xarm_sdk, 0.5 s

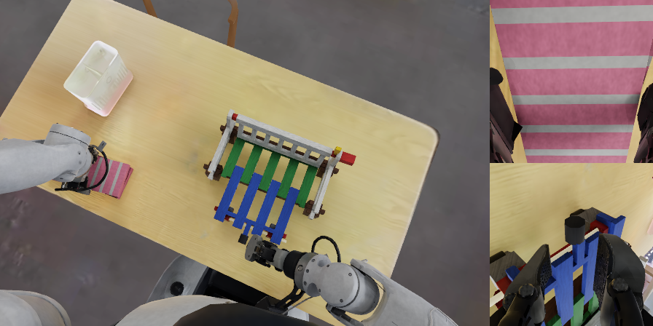R 208 18 102, -2 71 -71, -3 71 71, 35. L 218 507 24, -4 26 -97, 99 14 -1, 97. Camera 204 42 920, 22 9 -97, 39 -92 0
right.set_servo_cartesian([207.9, 17.6, 102.2, 135.0, 0.4, -178.1])
right.set_gripper_position(249)
left.set_servo_cartesian([218.2, 506.7, 23.7, -179.7, -15.2, 98.2])
left.set_gripper_position(688)

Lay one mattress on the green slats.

right.set_servo_cartesian([207.9, 17.6, 102.2, 134.9, 0.5, -178.0])
right.set_gripper_position(253)
left.set_servo_cartesian([220.1, 505.7, 63.0, -180.0, -15.1, 98.2])
left.set_gripper_position(401)
